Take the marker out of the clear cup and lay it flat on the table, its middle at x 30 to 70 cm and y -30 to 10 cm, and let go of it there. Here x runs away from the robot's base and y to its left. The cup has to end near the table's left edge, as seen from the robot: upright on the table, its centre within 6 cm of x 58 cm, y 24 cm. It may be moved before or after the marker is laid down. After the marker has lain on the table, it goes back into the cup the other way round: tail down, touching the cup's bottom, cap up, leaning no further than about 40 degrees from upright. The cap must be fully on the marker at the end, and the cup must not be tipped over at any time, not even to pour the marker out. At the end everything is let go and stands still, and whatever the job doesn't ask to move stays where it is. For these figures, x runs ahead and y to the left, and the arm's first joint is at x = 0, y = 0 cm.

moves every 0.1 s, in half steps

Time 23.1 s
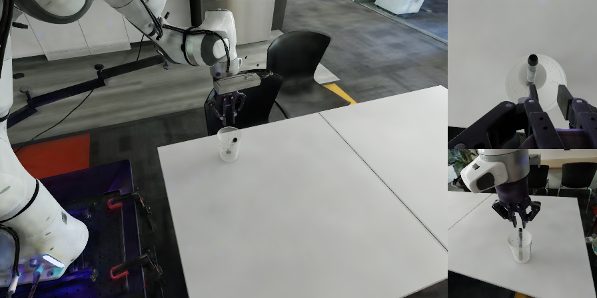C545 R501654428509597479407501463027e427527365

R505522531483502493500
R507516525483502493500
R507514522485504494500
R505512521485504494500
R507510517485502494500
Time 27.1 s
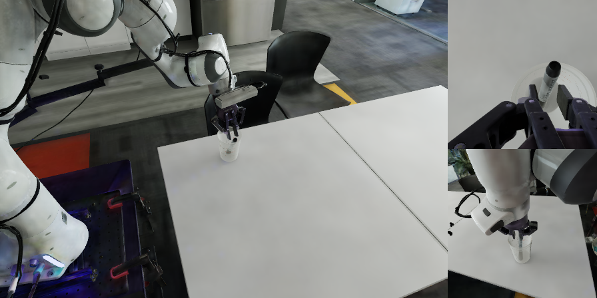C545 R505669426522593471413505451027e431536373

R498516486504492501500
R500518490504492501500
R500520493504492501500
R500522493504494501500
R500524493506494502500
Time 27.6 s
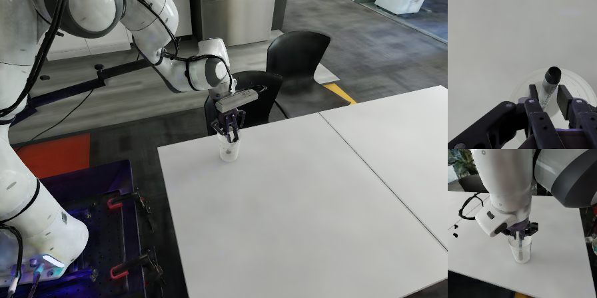C545 R506672425522593471413505450027e431536373

R503524492506494502500
R503522492506494502500
R502516494504494501500
R500510497504494501500
R498506499504494501500
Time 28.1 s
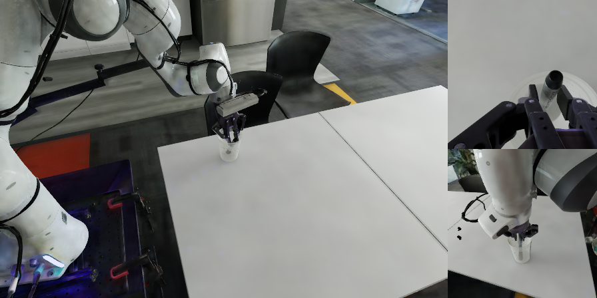C545 R506675424522593471414505450027e432538373

R498504499504494501500
R498504499504496501500
R498504499504496501500
R498504499504496501500
R498502499504496501500
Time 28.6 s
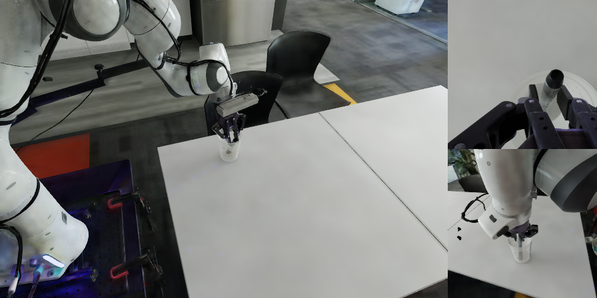C545 R506675424522593471414505450027e432538373

R498502499504496501500
R498502496
R498502496
R498502496
R498502496
R498502496
R498502496
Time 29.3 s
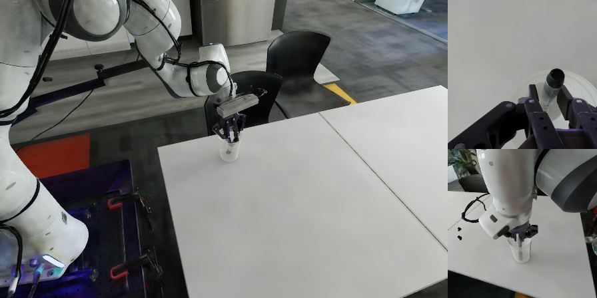C545 R507675424523593473414506449027e432538373

R498498496
R497496498
R496494499
R496494499
R496494499
R496494499
R496494499
R497494500
R497494500
R497494500
R497494500
R497494500
R496494499500500500473
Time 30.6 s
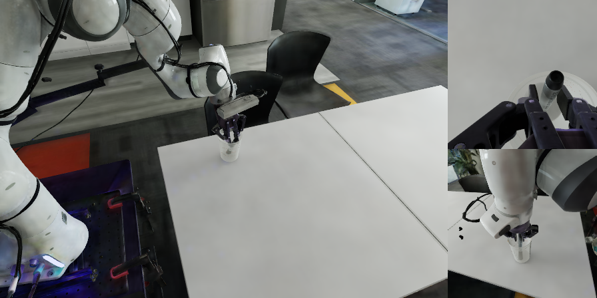C545 R507675424523594473415506448025e433537373

R496496499499500502473
R496498499499500502476
R497500500499500502484
R498500499499500502484
R498500499499500502484
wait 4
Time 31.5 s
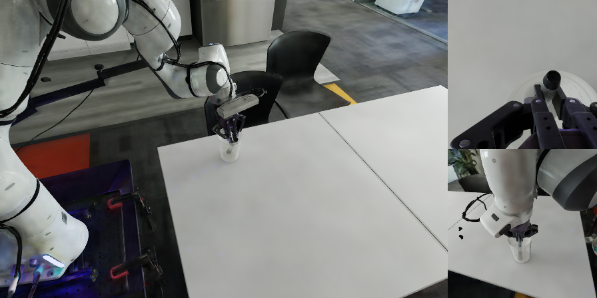C545 R506675424523594474415506448015e432537372

R501478491
R504454483
R504428476500502503490
R502408472504502505490
R497390476508502513490
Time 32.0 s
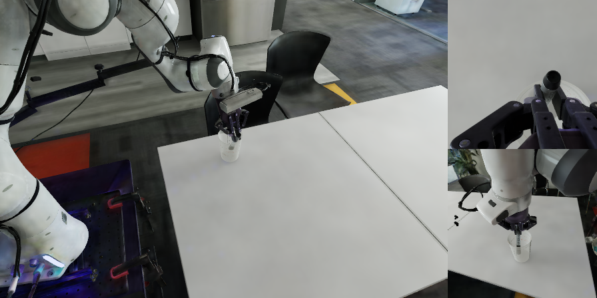C545 R509666422522594475415506447015e431532368

R492382480513502519490
R489376485516502523490
R489376488519502525490
R487414491513502519490
R486452495508500513490
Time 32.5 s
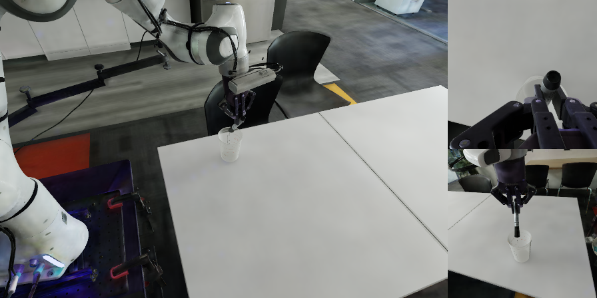C545 R510645419512598485415503448015e427523357

R484488499503500507490
R483508503500502507490
R485512504500502507490
R491508506501502506490
R494506505
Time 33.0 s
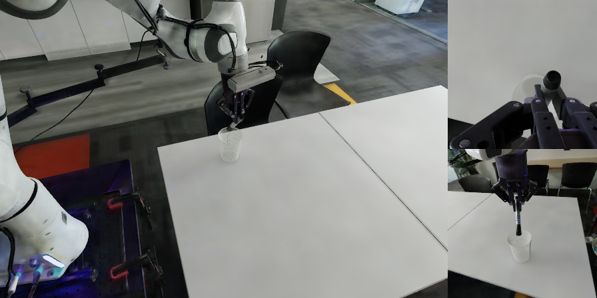C545 R509644419511598485415502447015e425522356

R494506505
R494506505
R494504505
R495504507
R497504505
R498504503
R498504503
R498504503
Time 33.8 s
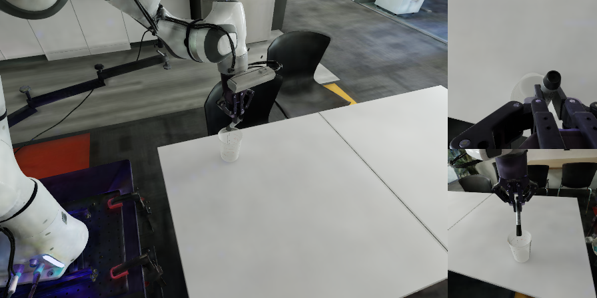C545 R508644419510598485415501447015e425522356

R498504503
R499504504
R500502503
R502502504
R503502502
R505502503
R505502503
R505502503
R505502503
R505502503
R518506478510506502490
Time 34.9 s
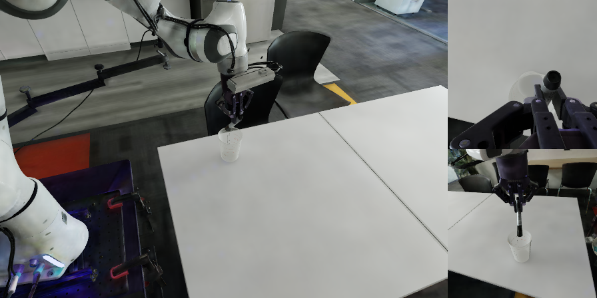C545 R507644419509599486415500448015e426522355

R532510454520512507490
R543512439527514507490
R550518425533516506490
R546522420537516504490
R534520434532514503490
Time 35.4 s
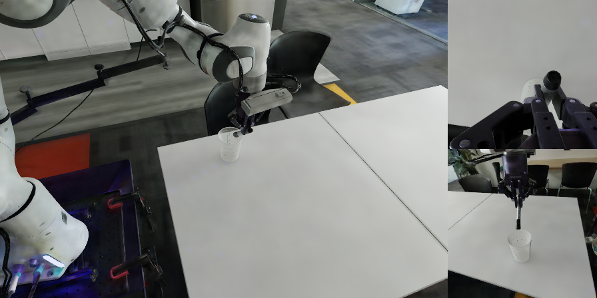C545 R516648408501600502410501457015e430522350

R529528437535516503490
R527536444535516503490
R523536453530514502490
R527550451530516502490
R530560450532516503490
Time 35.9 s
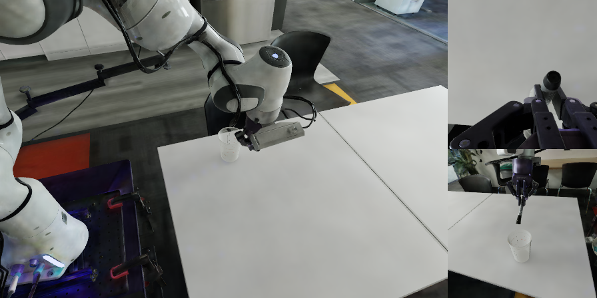C545 R520654397496597523406504467015e435523342

R530560457530516502490
R532568454530516502490
R533574453532518503490
R533570460529516503490
R538572456529518503490
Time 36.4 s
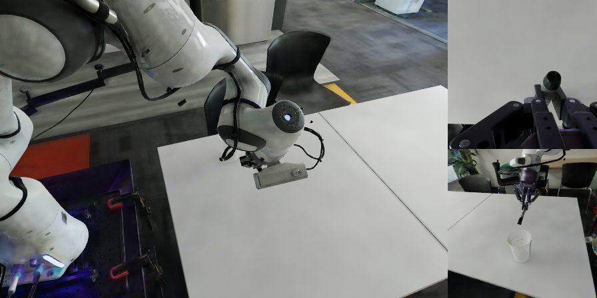C545 R524666388494590543403504477015e444529334

R544574458531518505490
R544570462529518503490
R545574461531518505490
R545576461533518506490
R540570464531516507490
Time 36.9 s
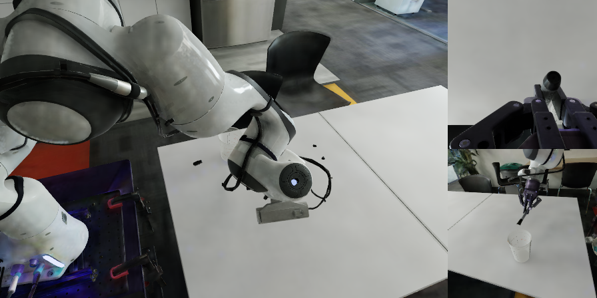C545 R529678379496581559401503489015e454540323

R537566468530514506490
R533558474525512506490
R529550483521510505490
R524542490517508504490
R520534492513506502490
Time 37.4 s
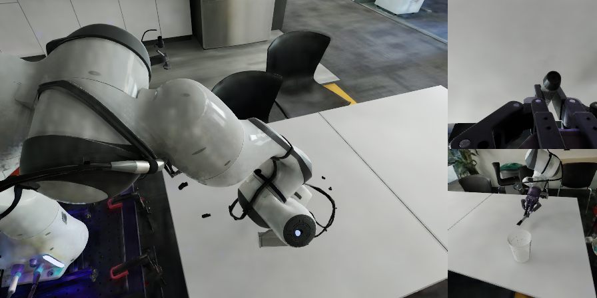C545 R533688374498571570400501496015e460551313

R515522496509504501490
R511520498506502502490
R507520500
R504522501
R503524500
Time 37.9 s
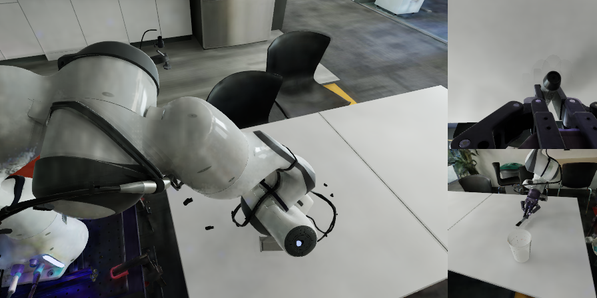C545 R535691374498569572400500498015e461555312

R501526498
R502524497
R502518497
R502514497
R501510496
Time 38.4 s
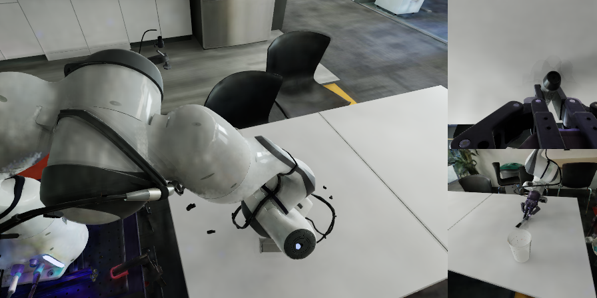C545 R535693374498569573400500498015e462558311

R501508496
R501508496
R501508496
R501508496
R498508496
R498508496
R498508496
R498508496
R499508494
R501506496
R501506496
R501504496
R499504494
R499504494
R499504494
R499504494
R499504494
R499504494
R501504496
R500502497
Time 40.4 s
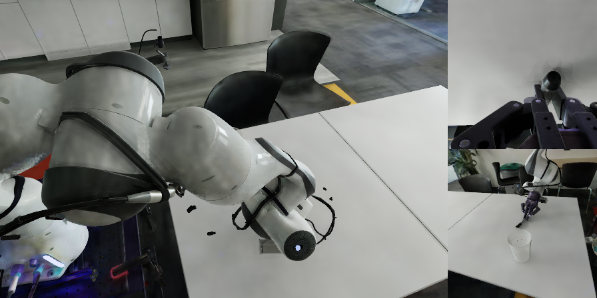C545 R535694374498569573400500498015e463558311

hold
R498502499498498499529
R498502499498498499529
R498502499498500499528
R500502500500500500520
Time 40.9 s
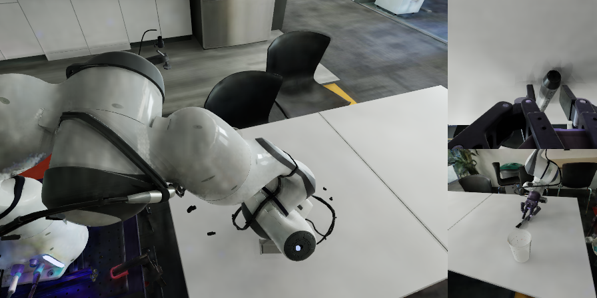C545 R535694373498569573400500498036e463558311

R498502499500500500512
hold
hold
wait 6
R500476503484498499500
R499454504467494499500
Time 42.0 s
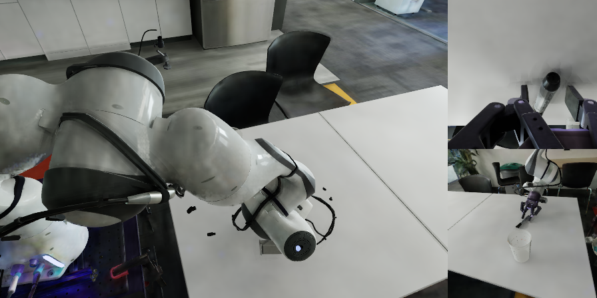C545 R535694373498570572400501497044e462557313

R499448512452496498500
R493448520442498499500
R487458522437500500500
R482468519437502500500
R481478513438504498500
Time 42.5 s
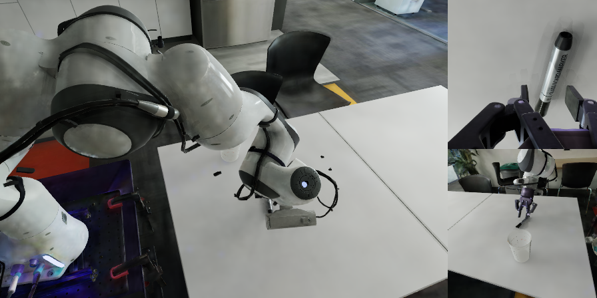C545 R536689378496588547400501491044e459548330

R484482508439506496500
R485484507439508496500
R487484508440510495500
R492482511441510493500
R495480514444508493500
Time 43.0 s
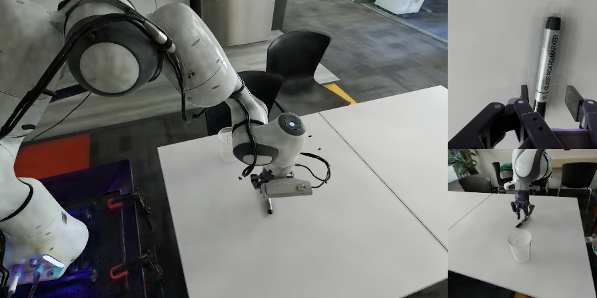C545 R534689382498599511400499491044e453545352

R499480519444508493500
R501482520446508494500
R505486521445508495500
R508492520445508495500
R512496521443508494500
